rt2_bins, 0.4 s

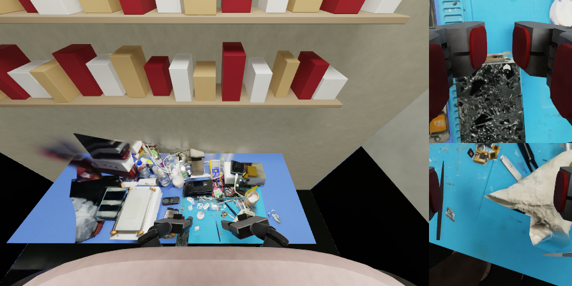R 299 -108 83, 34 21 -92, 27 -96 -12, 106. L 319 169 21, 36 -14 -92, -12 -99 11, 29. Base. Camera 79 0 992, 66 0 -75, 0 -100 0

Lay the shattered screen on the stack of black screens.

0 128 128 128 128 128 128 0 74 137 147 131 135 128 91 128 128 128
